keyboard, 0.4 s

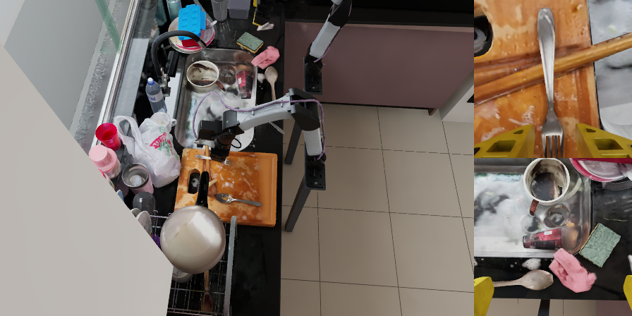R 75 1070 1179, -46 89 2, 4 -1 100, 94. L -74 1289 669, -23 97 5, 21 0 98, 29. Camera 1379, 0 89 45, 100 0 0

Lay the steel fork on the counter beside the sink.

L> a7 f30 s1 q1 x1
